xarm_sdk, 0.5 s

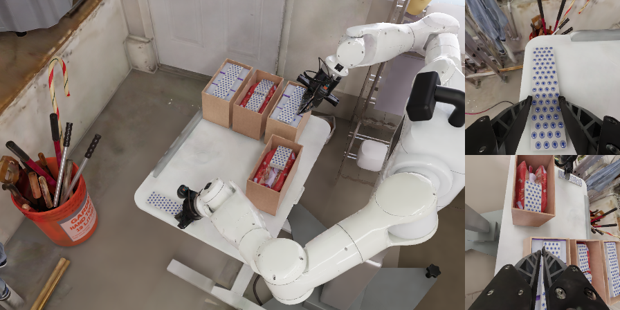R 348 -154 188, 33 37 -87, 93 1 36, 0. L 563 259 19, 59 -1 -81, -4 -100 -2, 46. Camera 144 737 1211, 26 -51 -82, -89 -45 0
right.set_servo_cartesian([348.1, -153.6, 187.7, 157.6, -20.2, 98.5])
right.set_gripper_position(0)
left.set_servo_cartesian([562.5, 259.2, 18.9, -178.6, -35.8, -3.1])
left.set_gripper_position(461)

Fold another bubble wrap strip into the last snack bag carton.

right.set_servo_cartesian([348.1, -153.4, 187.7, 157.6, -20.2, 98.6])
left.set_servo_cartesian([562.4, 260.1, 38.6, -178.6, -35.9, -7.2])
left.set_gripper_position(343)
